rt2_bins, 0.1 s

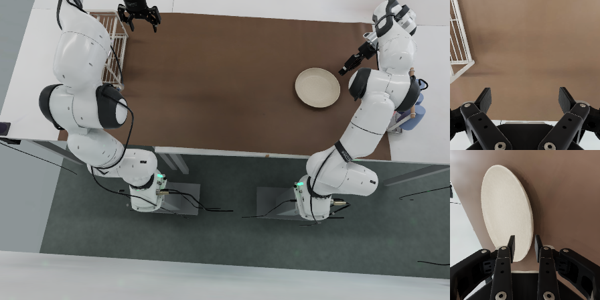R 556 -533 61, -45 61 -65, 35 -55 -76, 32. L 523 373 325, -10 2 -99, 0 -100 -2, 87. Camera -222 12 1168, 30 1 -95, 5 -100 0

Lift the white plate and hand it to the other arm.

0 128 128 128 128 128 128 162 128 128 128 128 128 128 1
